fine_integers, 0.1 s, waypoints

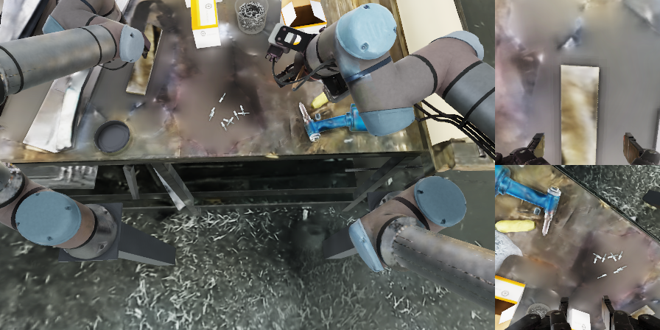R 296 -118 301, 41 26 -88, -53 85 0, 39. L 539 338 95, 9 -2 -100, 18 98 0, 88. Camera -162 -14 951, 34 0 -94, -4 -100 -2
29565,-11842,30077,-7364,25479,1909,3909,53890,33794,9486,2688,30348,-123,8760

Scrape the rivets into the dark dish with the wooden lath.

27072,-1027,26665,-8871,25015,2319,3901,54687,33018,5166,2802,30532,-110,8760
